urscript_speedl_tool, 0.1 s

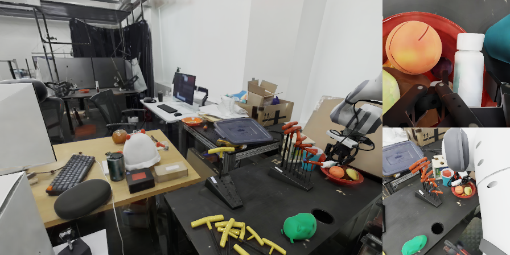R 766 547 874, -29 96 6, -26 -13 96, 50. Camera 611, 0 36 93, 100 -1 0

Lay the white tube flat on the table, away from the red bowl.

speedl(in_tool([0.013, -0.005, -0.004, 0.01, 0.09, -0.06]), a=5)
rq_move(120)
